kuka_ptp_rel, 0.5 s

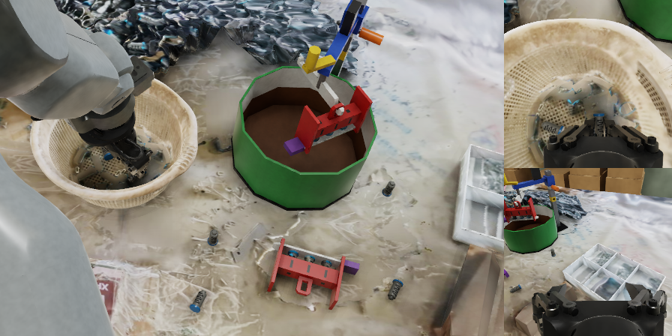R joints 42 -55 -66 123 55 -33 -51, 293 -464 217, 75 29 -59, 35 -94 -1, 89. L joints 125 71 -43 -80 -110 20 23, 561 214 14, 16 -19 -97, -75 -66 0, 14. Camera 9 197 851, 55 -17 -82, -9 -99 14

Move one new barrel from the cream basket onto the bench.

L: PTP_REL {A1 -3.39, A2 -0.27, A3 0.37, A4 -1.83, A5 0.10, A6 1.35, A7 0.99}
L: GRIP(0.0)
